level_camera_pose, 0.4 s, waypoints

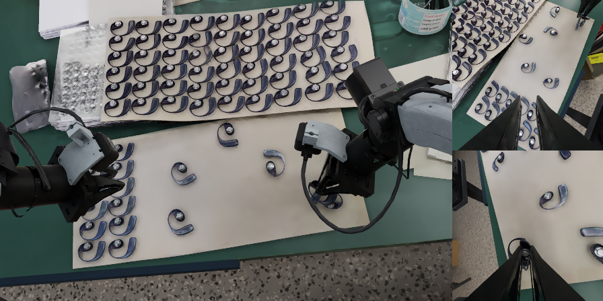R 31 686 227, -59 79 -17, 20 35 91, 15. L -309 599 230, 47 82 32, 56 0 -83, 25. Camera 732, -18 90 40, 98 20 0
R508671307441579483520535591015 L423650308547582532556500417025

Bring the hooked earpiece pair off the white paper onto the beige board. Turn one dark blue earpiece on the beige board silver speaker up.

R510673306445580475518541590011 L423650308547582532556500417024
